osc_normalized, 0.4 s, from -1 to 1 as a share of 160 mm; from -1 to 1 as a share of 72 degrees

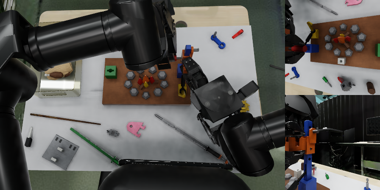R 422 -74 161, 88 48 -1, 0 -1 -100, 32. L 451 -28 156, 0 -28 -96, 100 -1 0, 14. Camera 137 8 821, 29 6 -96, 1 -100 -6

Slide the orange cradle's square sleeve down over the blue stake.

[0.004, 0.003, 0.004, 0.000, -0.001, -0.003, 0.10, -0.001, -0.002, 0.000, 0.000, 0.000, 0.000, 1.00]
